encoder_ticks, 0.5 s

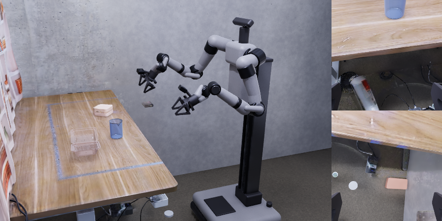R joints -15 26 1 -118 35 90 19, 581 -285 151, 56 -19 -81, 8 -96 28, 89. L joints 18 19 0 -148 16 63 3, 529 170 143, 87 -15 -47, -17 -99 0, 89. Torso joints 699. Base. Camera 1175 1823 791, -32 -88 -34, -94 34 0
1874,2343,2058,710,2443,3069,2269,89,2249,2261,2053,361,2233,2763,2077,89,699,0,0,2048

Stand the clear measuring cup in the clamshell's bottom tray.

1874,2343,2058,710,2443,3070,2269,89,2249,2262,2053,361,2233,2763,2077,89,699,25,-5,2048
